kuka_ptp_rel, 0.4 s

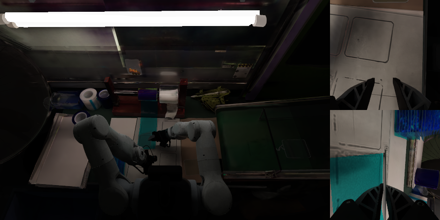R joints -169 96 104 -76 6 -22 -42, 412 129 78, -3 83 -55, -2 55 83, 3. L joints 141 68 -101 -136 -86 4 7, 226 98 85, 4 -34 -94, -100 -10 0, 29. Camera -100 -18 1278, 53 3 -85, 3 -100 -2

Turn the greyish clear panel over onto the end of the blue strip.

R: PTP_REL {A1 -0.47, A2 0.03, A3 0.06, A4 -0.13, A5 0.85, A6 0.59, A7 0.60}
R: GRIP(29.7)
L: GRIP(30.0)
